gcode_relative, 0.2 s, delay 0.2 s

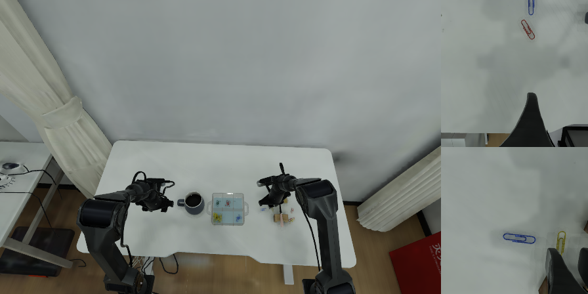R 360 -199 40, -2 0 -100, 36 -93 -1, 21. L 285 290 142, 6 0 -100, -1 -100 0, 50. Camera -84 10 1135, 57 3 -82, 4 -100 -1

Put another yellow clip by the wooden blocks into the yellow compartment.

T1 G91 G1 X-0.9 Y0.2 Z-4.6 A0.0 B0.0 C0.0 S21.4
T2 G91 G1 X0.0 Y0.0 Z0.0 A0.0 B0.0 C0.0 S50.4
